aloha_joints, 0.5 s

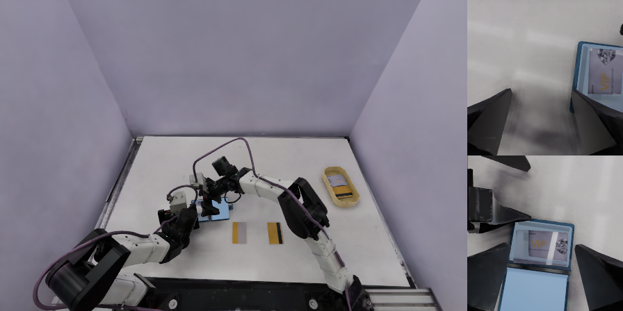R joints 43 134 103 -19 -45 -42, 335 155 54, -16 83 -54, 98 21 3, 85. L joints -33 80 17 21 -42 -27, 287 240 24, 83 26 -50, 26 -96 -7, 83. Camera -121 20 857, 66 1 -75, 0 -100 -1
[-0.576, 1.401, 0.297, 0.373, -0.730, -0.463, 0.91, 0.759, 2.344, 1.799, -0.337, -0.788, -0.741, 0.93]

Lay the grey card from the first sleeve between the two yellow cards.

[-0.576, 1.402, 0.311, 0.336, -0.734, -0.455, 0.91, 0.756, 2.364, 1.793, -0.344, -0.752, -0.739, 0.94]
